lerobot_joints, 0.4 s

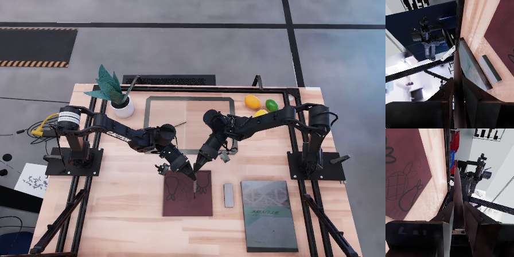R joints -11 110 59 18 -62 -130, -63 -3 150, -79 56 -26, -32 0 95, 12. L joints 5 106 47 40 46 118, -91 5 140, -67 -70 -24, 34 0 -94, 12. Camera -311 10 1001, 43 0 -90, 2 -100 1
{"right_j1.pos": -11.1, "right_j2.pos": 109.7, "right_j3.pos": 59.2, "right_j4.pos": 17.6, "right_j5.pos": -61.9, "right_j6.pos": -130.4, "right_grip.pos": 15, "left_j1.pos": 4.7, "left_j2.pos": 106.4, "left_j3.pos": 47.2, "left_j4.pos": 39.6, "left_j5.pos": 46.4, "left_j6.pos": 118.0, "left_grip.pos": 15}

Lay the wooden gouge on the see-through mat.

{"right_j1.pos": -11.1, "right_j2.pos": 109.7, "right_j3.pos": 59.2, "right_j4.pos": 17.6, "right_j5.pos": -61.9, "right_j6.pos": -130.4, "right_grip.pos": 0, "left_j1.pos": 4.7, "left_j2.pos": 106.3, "left_j3.pos": 47.2, "left_j4.pos": 39.6, "left_j5.pos": 46.4, "left_j6.pos": 118.0, "left_grip.pos": 36}
